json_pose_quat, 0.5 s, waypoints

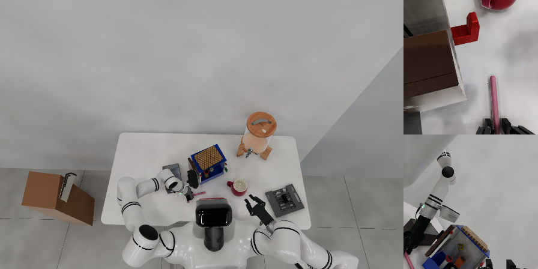R 209 -189 249, 81 59 0, 45 -62 64, 25. L 303 93 15, 4 -27 -96, -98 -19 1, 20. Camera -93 44 1396, 50 -1 -87, -3 -100 0
{"right": {"position": [0.209, -0.189, 0.249], "rotation": [0.023, 0.558, 0.436, 0.706], "gripper": 0.025}, "left": {"position": [0.303, 0.093, 0.015], "rotation": [0.093, 0.763, -0.631, 0.106], "gripper": 0.020}}

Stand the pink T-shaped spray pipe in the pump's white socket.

{"right": {"position": [0.209, -0.189, 0.248]}, "left": {"position": [0.303, 0.094, 0.016], "rotation": [0.091, 0.763, -0.631, 0.107], "gripper": 0.000}}
